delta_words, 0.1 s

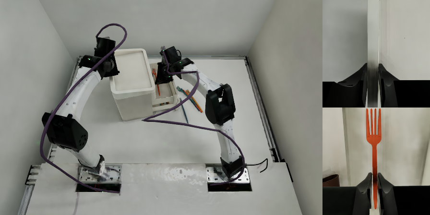R -17 817 634, -48 77 42, 87 42 24, 6. L -239 688 591, -18 70 69, 97 0 25, 15. Camera 950, 0 87 50, 100 0 0

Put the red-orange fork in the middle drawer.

R left 4 down 21 away 2 cw 1 open 13 L down 6 away 1 tipnear 1 close 15
